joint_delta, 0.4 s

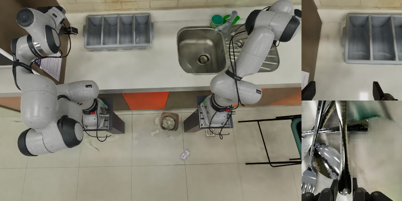R joints -18 45 -27 -103 30 141 -137, 465 -868 6, 0 0 -100, 96 -28 0, 26. L joints 9 -63 3 -164 -3 127 11, 343 477 381, 45 0 -89, 2 -100 1, 89. Camera -291 13 1241, 26 1 -96, -2 -100 -1

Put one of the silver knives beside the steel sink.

R505490494497496493502474
